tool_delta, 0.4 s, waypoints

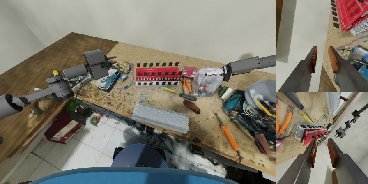R 365 356 354, -87 47 13, -47 -73 -50, 18. L -142 344 464, 70 21 69, 3 95 -32, 20. Base. Head 0 56. Camera 554, -1 83 56, 100 1 0

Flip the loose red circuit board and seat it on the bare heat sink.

R473452546489479548499 L530556534496533539501 B500500500 E500498
